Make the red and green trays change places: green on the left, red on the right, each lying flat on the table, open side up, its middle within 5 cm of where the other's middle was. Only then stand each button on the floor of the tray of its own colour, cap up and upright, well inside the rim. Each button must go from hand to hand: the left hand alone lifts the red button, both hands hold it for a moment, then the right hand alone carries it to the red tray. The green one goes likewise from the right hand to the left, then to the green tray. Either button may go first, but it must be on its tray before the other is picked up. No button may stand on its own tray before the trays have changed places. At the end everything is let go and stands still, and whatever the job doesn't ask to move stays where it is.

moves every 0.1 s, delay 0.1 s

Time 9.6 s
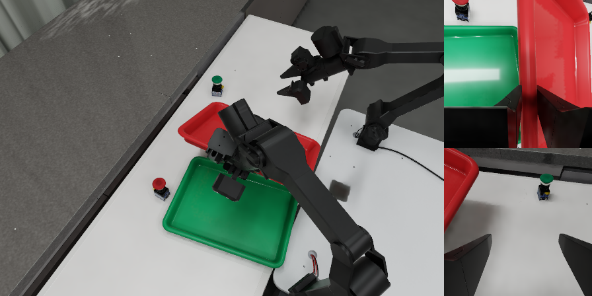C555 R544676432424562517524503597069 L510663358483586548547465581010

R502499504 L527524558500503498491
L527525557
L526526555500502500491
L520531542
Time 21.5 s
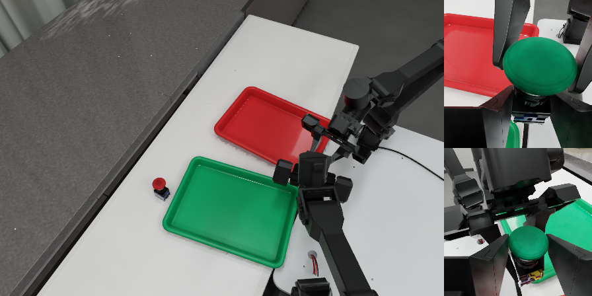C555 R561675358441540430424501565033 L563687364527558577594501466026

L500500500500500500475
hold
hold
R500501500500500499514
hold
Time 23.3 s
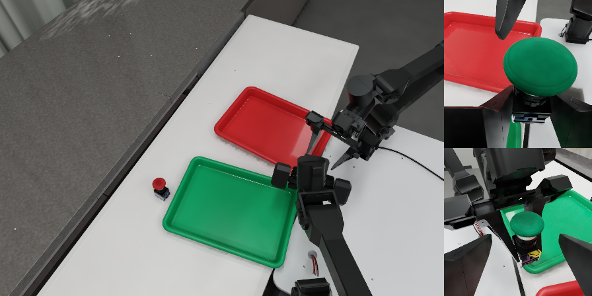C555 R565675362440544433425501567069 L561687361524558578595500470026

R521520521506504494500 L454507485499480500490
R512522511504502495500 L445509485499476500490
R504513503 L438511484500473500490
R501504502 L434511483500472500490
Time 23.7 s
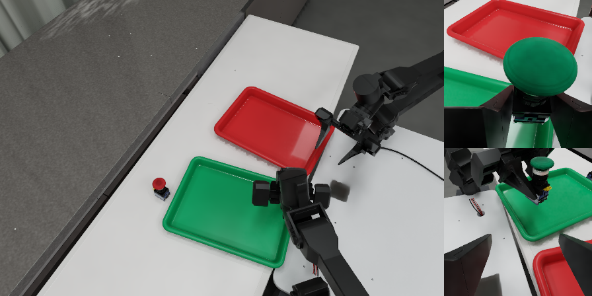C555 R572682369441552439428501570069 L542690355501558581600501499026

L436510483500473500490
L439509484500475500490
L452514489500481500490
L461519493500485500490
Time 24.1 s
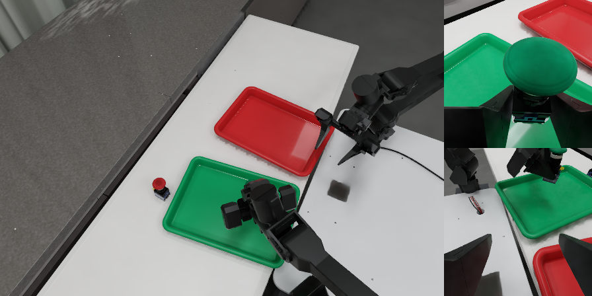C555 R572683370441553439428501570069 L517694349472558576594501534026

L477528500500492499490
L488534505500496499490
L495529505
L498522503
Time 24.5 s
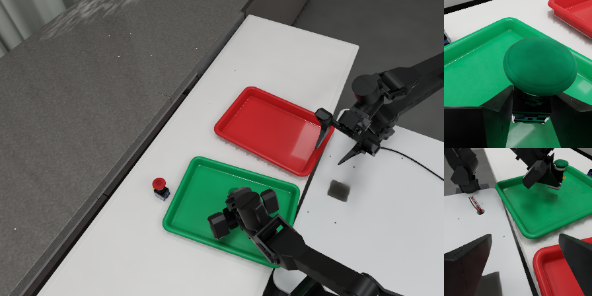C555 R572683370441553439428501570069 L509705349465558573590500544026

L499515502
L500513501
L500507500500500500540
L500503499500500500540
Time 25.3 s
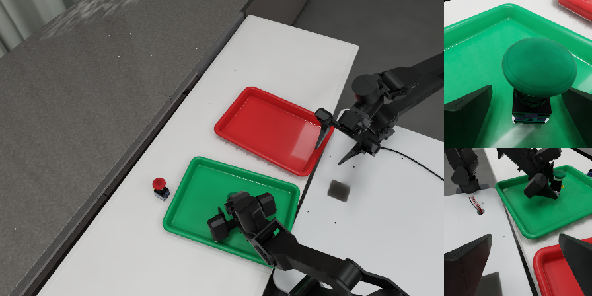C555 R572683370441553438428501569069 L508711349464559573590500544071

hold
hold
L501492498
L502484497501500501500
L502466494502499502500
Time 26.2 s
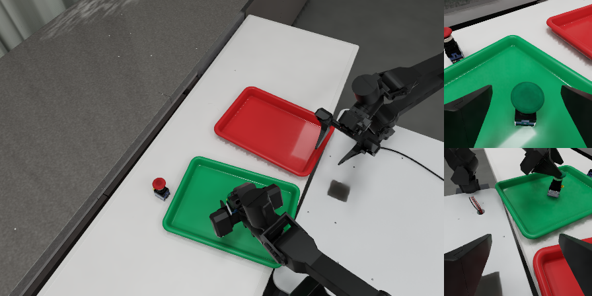C555 R572683369441553438428501569069 L510690346461555574589501546071

L477448495505490503500
L456478502505487503500
L444503508504486502500
L438519510504487502500
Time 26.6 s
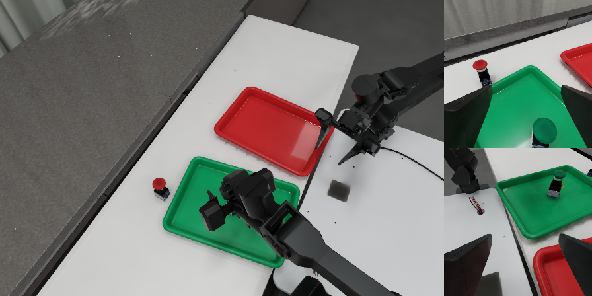C555 R572683369441553438428501569069 L498675346448548571581502558071

L438519510503488502500
L444517508503490502500
L451514509503492502500
L466510506502495502500
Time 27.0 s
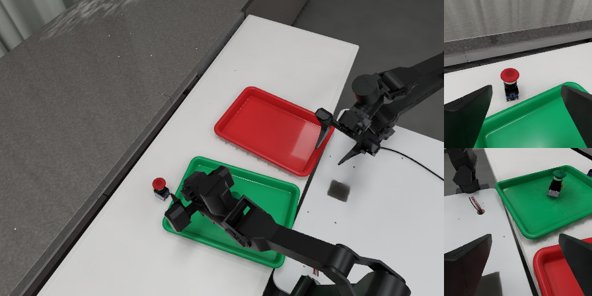C555 R572683369441553438428501569069 L474683349436544563571501570071

L477506504501496502500
L489503502
L496500500
hold
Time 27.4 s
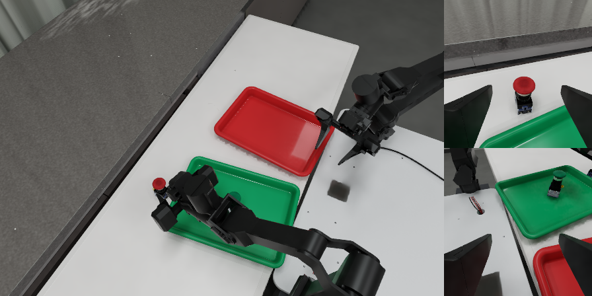C555 R572683369441553438428501569069 L466686350433542561568502574071

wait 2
L496506504
L492514508
L487521513
L484526515
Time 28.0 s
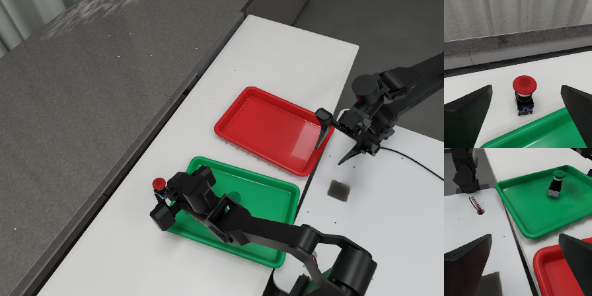C555 R572683369441553438428501569069 L464690352433542561568501574071

L485522515
L486516513
L487510512
L488509511
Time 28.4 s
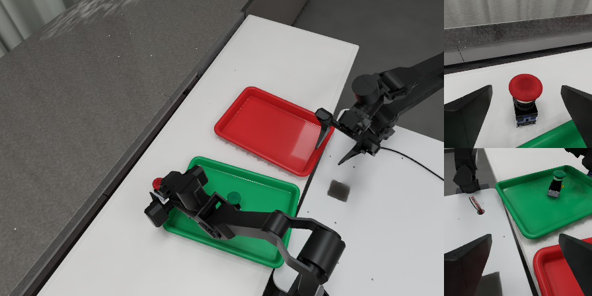C555 R572683369441553438428501569069 L458698357433542561568502573071

L493506506500500499460
L498501503501500499460
L500500501501500500460
L500500500500500500465
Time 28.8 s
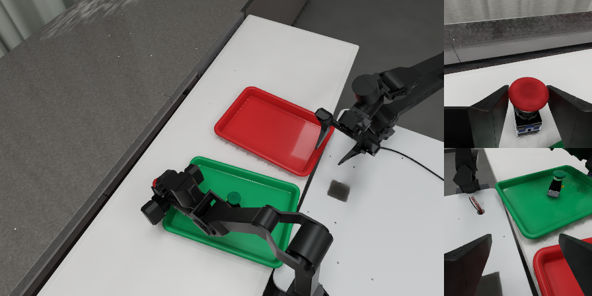C555 R572683369441553438428501569069 L456700359433542561568501574035

L499500499500500500468
L500499500500501500468
L500500500500500500468
hold
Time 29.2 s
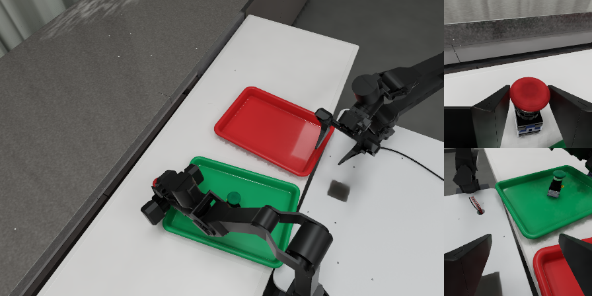C555 R572683369441553438428501569069 L456700359433542561568500574034

hold
hold
hold
L501491499
L502483498500501500490
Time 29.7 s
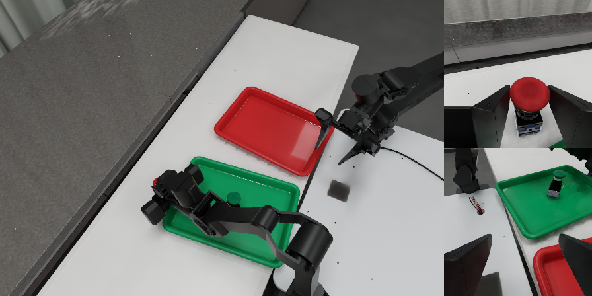C555 R572683369441553438428501569069 L456700359433542561568500574034

L508467497500503500490
L513458495500503500490
L533459497500507500490
L550465499500511500490
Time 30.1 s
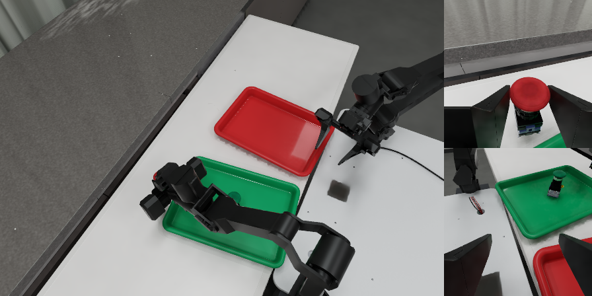C555 R572683369441553438428501569069 L460687358435542563570500571034

L563479502499514500490
L567489503499515500490
L569494503500516500490
L569495503500517500490
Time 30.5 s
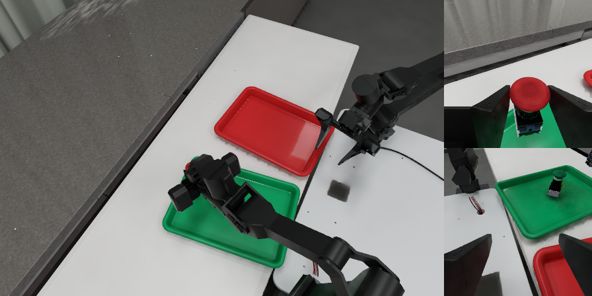C555 R572683369441553438428501569069 L485678360449543575582500557034

L569496503500519500490
L569496503500520500490
L569497502500521500490
L569498501500522500490
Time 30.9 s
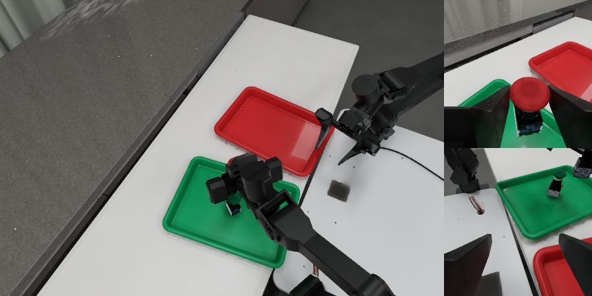C555 R572683369441553438428501569069 L512675361470542586594500533034

L570500501500524500490
L570500501500524501490
L567501500500524500490
L563501500500524500490
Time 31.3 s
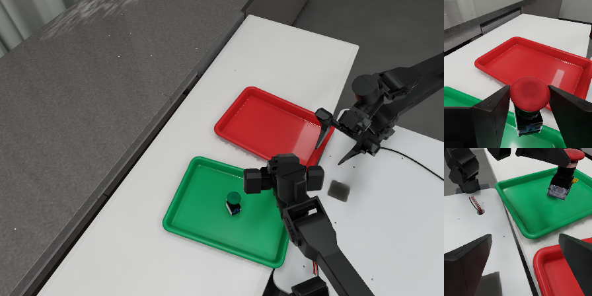C555 R572683369441553438428501569069 L541675362499542591600501500034

L552500500500520500490
L543501500500517500490
L528500500500511500490
L519500500500508500490
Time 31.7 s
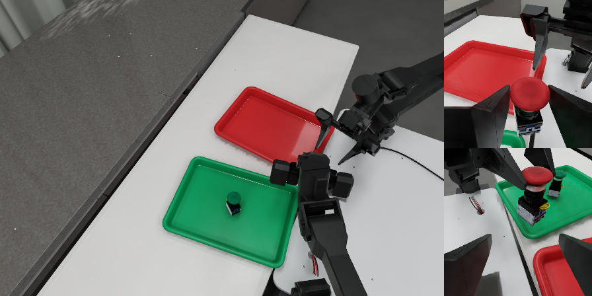C555 R572683369441553438428501569069 L560675363523541588597500474034

L509499500500503500490
L504500500
hold
hold
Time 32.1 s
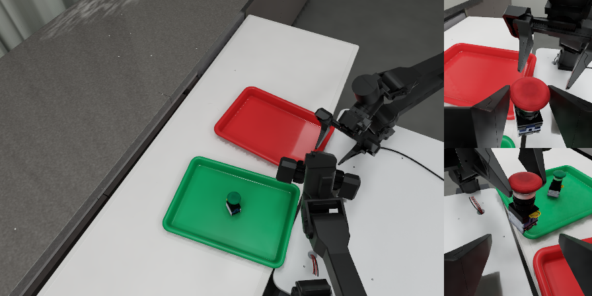C555 R572683369441553438428501569069 L564675363527541587595500470034

hold
hold
R496503495501499500500
R491506491501498500500
R484510486502497499500
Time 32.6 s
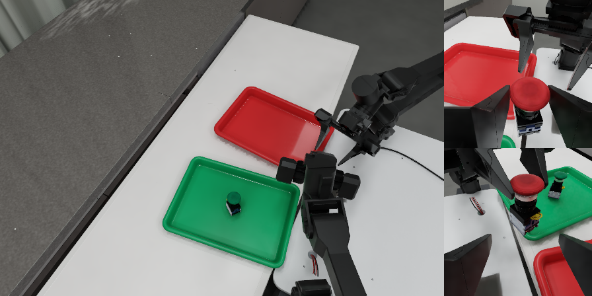C555 R571683368442552438427500569069 L564675363527542587595501470034

R480513483502496498500
R482509482502496498500
R485507483502496498500
R488504486501497499500
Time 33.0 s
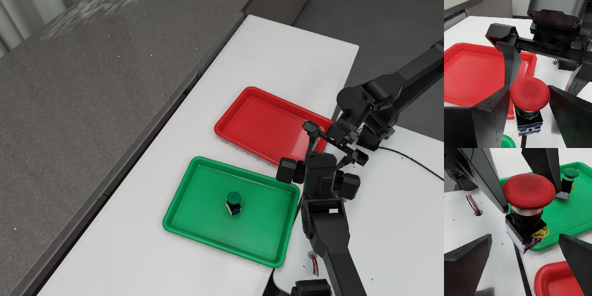C555 R564688362447556437424501565069 L564675363527542587595500470034

R490503488501498499500
R494502493501499500460
R498500498500499500460
R500500500500500500460
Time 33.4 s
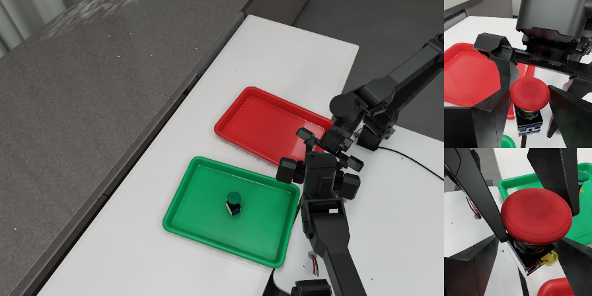C555 R561689358449557436422501563047 L564675363527542587595500470034

R500500500500500500460
R500500500500500500461
R500501501500500500461
hold
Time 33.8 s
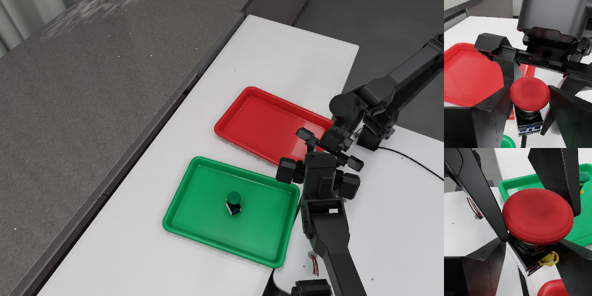C555 R561688358449557436422501562039 L564675363527541587595500470034

hold
hold
L499500500500500500514
hold
hold
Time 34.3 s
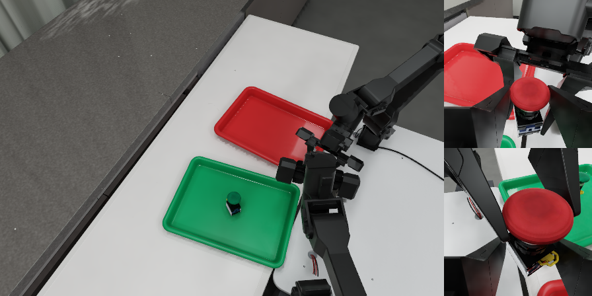C555 R561689358449557436422501562039 L564675363527541587595500470040

L500500500500500501487
L499501500500500501524
L500501500500500500534
L500500500500500500522
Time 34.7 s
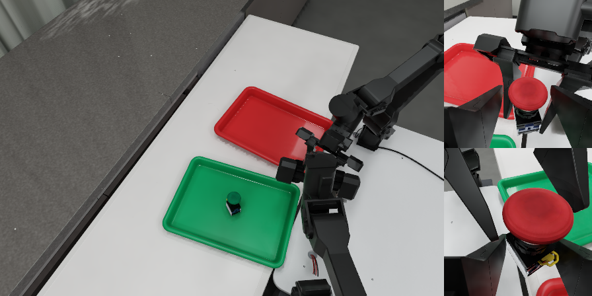C555 R561689358449558436422501563039 L564675363527542587595501470060

hold
hold
hold
hold
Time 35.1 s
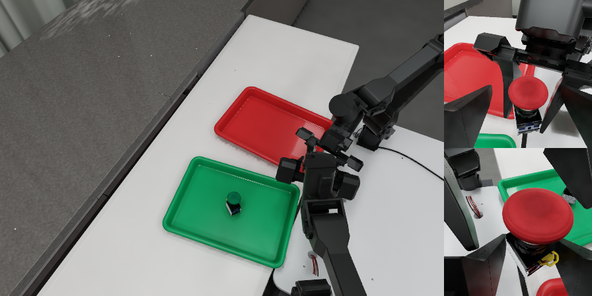C555 R561689358449558436422501563039 L564675363527542587595501470071

R501500508500503500490 L499500494499498500500
R503500515500505500490 L497500488499496500500
R500503528501511500490 L494501475497492500500
R495504537500515500490 L492502465496489500500
R487507549500521500490 L493499460496489500500
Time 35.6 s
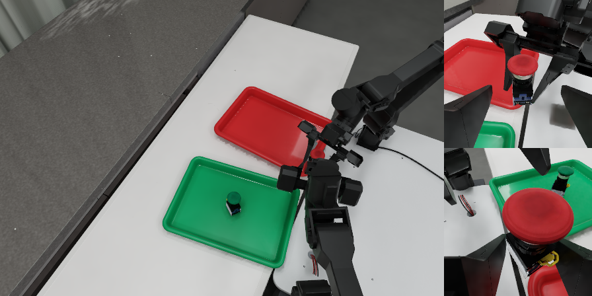C555 R561689366443557441429500570039 L563674356521544588597501476071

R482509557500525499490 L495496460497491500500
R478509564500529499490 L498495469498494500500
R478510566500530499490 L498496479498497500500
R478510565500528500490 L499497490
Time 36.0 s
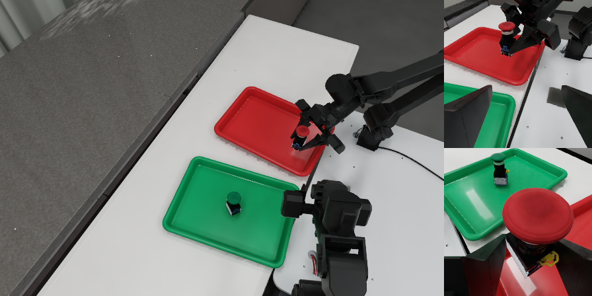C555 R553692389426557465458500591039 L561673342511547588599501487071

R478509563500526500490 L500498497
R481514552500520500490 L500500500
R484517541499516500490
R487527523499509500490
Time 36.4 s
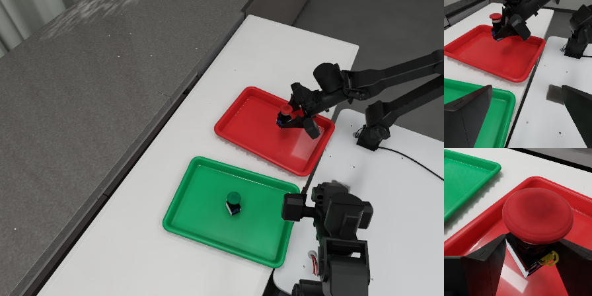C555 R545696412418557492490500599039 L561672340511548587599500488071

R489535510500504500490
R493532502
R496524501
R498517500
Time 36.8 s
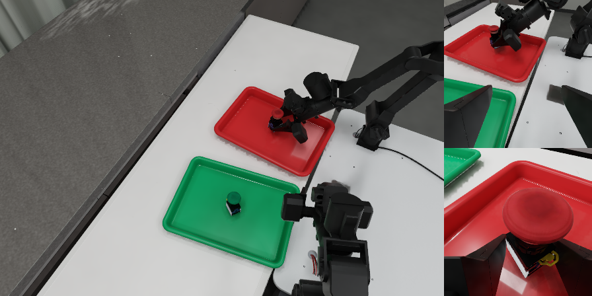C555 R541708416418557496496500600039 L561672340510548587599500488071

R500514500
R501508500500500500532
R501504500500500499532
R500501500500500499530
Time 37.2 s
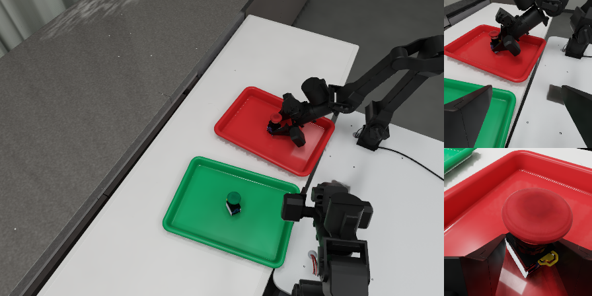C555 R541712416418557496496500600050 L561672340510548587599500488071

R500501500500500500510
hold
hold
hold
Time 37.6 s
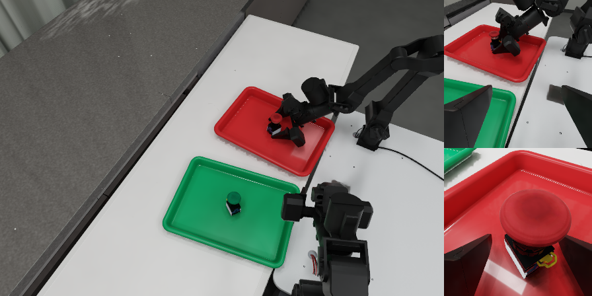C555 R540712416418557496496500600069 L561672340510548587599500488071

hold
R503494500
R506487500500501499500
R511475500500503498500
R515465501500503498500
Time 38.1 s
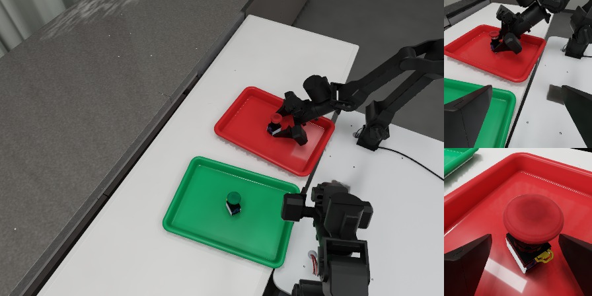C555 R542708416419558497496500600069 L561672340510548587599500488071

R522457501499504498500
R527452501500505498500
R526456501500505498500
R523463502500504499500
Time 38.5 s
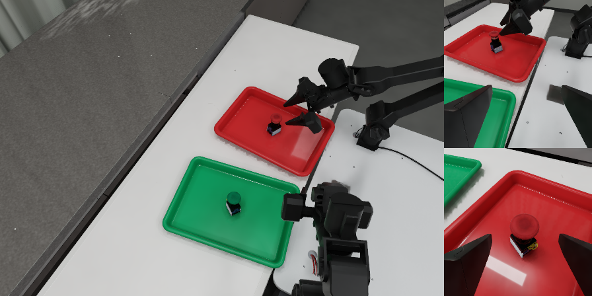C555 R551692416421561502502500600069 L561672340510548587599500488071

R516475501500503500500
R511482501
R505491500
R502496501
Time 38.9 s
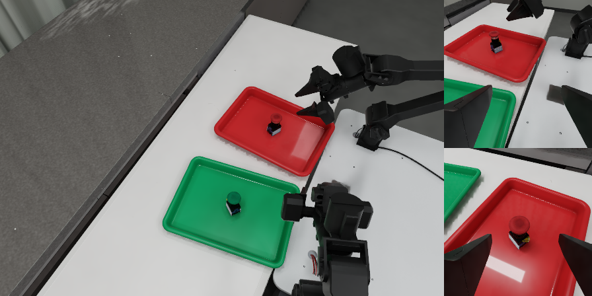C555 R557683417421561505506500600069 L561672340510548587599500488071

hold
hold
hold
hold
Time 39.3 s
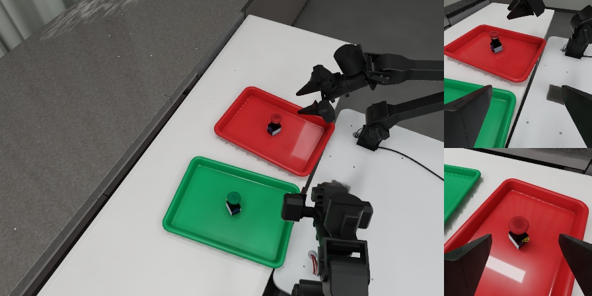C555 R557682417421561505506501600069 L561672340510548587599500488071

hold
hold
hold
hold
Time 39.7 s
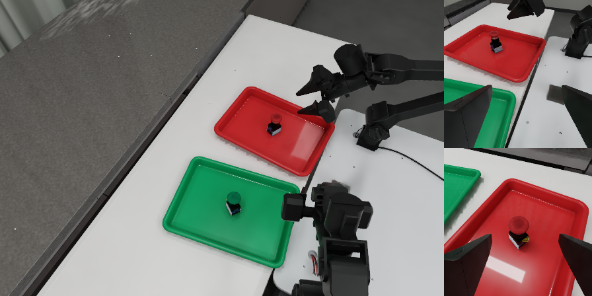C555 R557682417421561505506501600069 L561672340510548587599500488071

hold
hold
hold
hold
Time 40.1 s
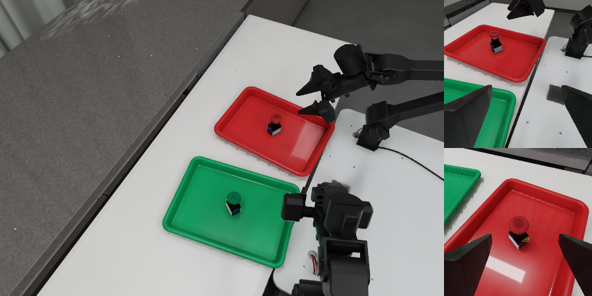C555 R557682417421561505506501600069 L561672340510548587599500488071

hold
hold
hold
hold
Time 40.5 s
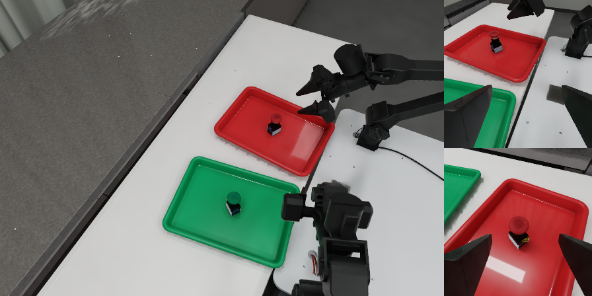C555 R557682417421561505506501600069 L561672340510548587599500488071

done
